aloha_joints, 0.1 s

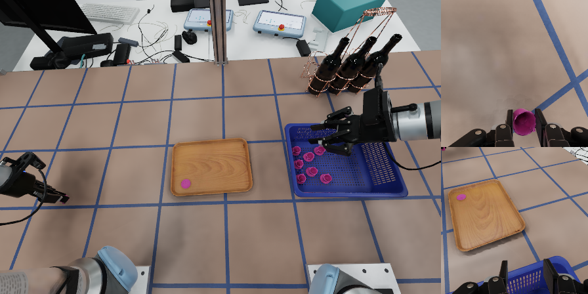R joints 59 -98 127 -109 -43 -107, 471 -269 211, 25 69 -68, 94 -34 0, 43. L joints -37 -99 -124 -63 87 83, 342 585 45, -15 -25 -96, -49 -82 30, 28. Camera 225 -13 697, 41 3 -91, -2 -100 -5
[-0.651, -1.735, -2.156, -1.108, 1.521, 1.450, 0.32, 1.030, -1.710, 2.214, -1.904, -0.755, -1.861, 0.49]

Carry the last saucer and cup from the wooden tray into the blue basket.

[-0.651, -1.725, -2.150, -1.119, 1.521, 1.448, 0.22, 1.030, -1.710, 2.214, -1.904, -0.755, -1.861, 0.50]
